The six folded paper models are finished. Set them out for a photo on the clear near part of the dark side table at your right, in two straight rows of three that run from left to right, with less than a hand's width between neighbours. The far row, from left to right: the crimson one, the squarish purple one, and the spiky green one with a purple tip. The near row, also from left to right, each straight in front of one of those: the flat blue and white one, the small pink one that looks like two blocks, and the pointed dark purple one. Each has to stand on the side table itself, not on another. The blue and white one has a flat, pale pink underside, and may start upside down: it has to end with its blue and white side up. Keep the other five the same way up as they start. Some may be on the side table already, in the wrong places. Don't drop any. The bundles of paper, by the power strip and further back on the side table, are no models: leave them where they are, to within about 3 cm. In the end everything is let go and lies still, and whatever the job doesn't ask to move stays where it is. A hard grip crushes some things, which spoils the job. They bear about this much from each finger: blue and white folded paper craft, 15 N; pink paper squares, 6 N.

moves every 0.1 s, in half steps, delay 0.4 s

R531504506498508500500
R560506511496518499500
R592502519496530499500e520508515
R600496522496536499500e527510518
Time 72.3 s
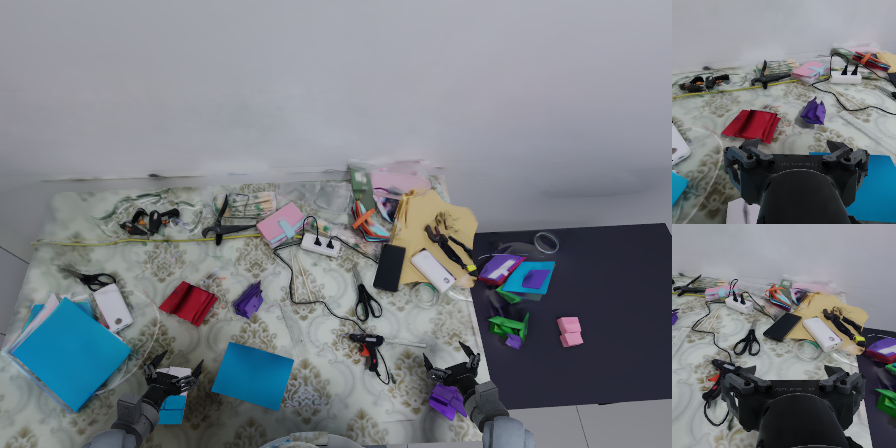C561 R577779308477557579596498529103e575739162 L405776304517559579598501478102e411730155

R591498515493532497500
R573496516494528499500
R570502512492530499500e608426507
R574508509490534499500e598436518
R576510509490536499500
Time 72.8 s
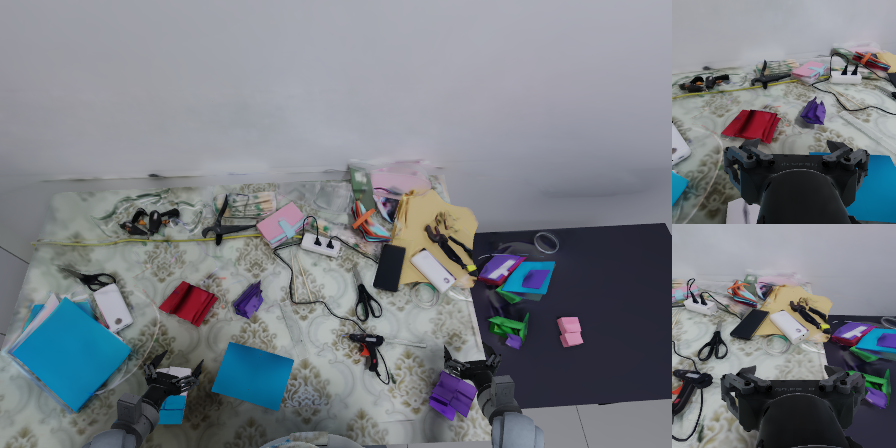C561 R593780310493560579599498510103e578740164 L405776304517559579598501478102e411730155

R579510513490538499500
R581510519490542503500e563500558
R584510520492544503500e556518569
R592514521492548503500
R594518523493552505500
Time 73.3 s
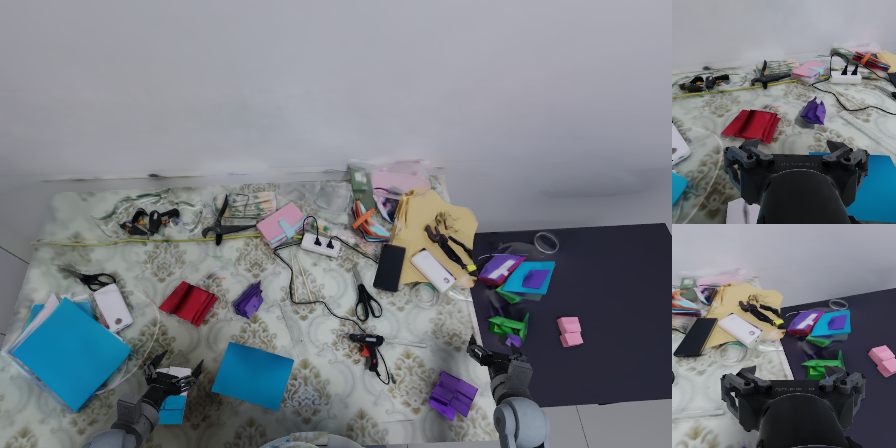C561 R615780314520566573597498474103e599730170 L405776304517559579598501478102e411730155

R607524529493560507500e551534614
R618532531494566511500e567508628
R627544528491566509500
R629554528492566511500
R623568525494560511500e530502623
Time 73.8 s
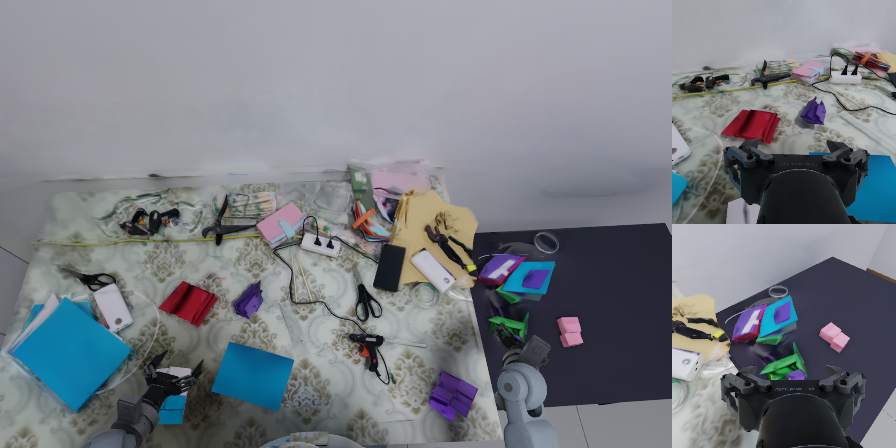C561 R639785318546573551575499434103e609738189 L405776304517559579598501478102e411730155

R621572525497556510500e519498618
R613576516497544507500
R601578516497534507500
R572562510499518504500
R551542507498506502500
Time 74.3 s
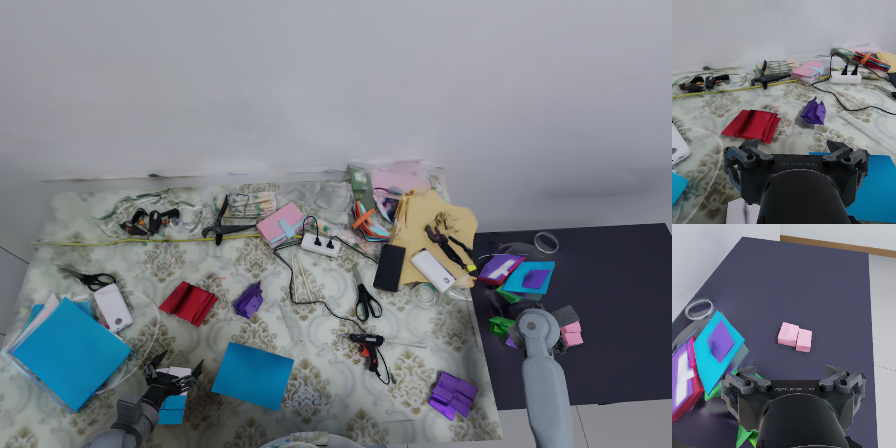C561 R669798324558580517528499404103e620741220 L405776304517559579598501478102e411730155

R527520502
R508508499
hold
hold
R511524505
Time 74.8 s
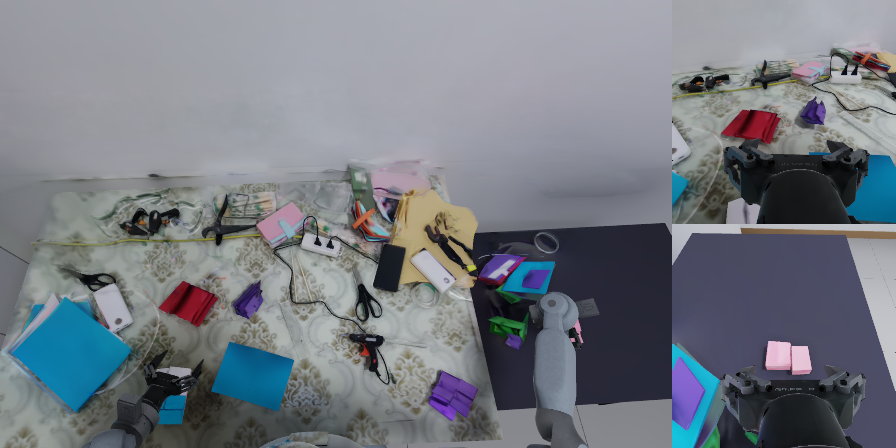C561 R688811328557582505510499401103e619743236 L405776304517559579598501478102e411730155

R523548507
R533570503
R541578502
R534562499
R523544495
R514524498
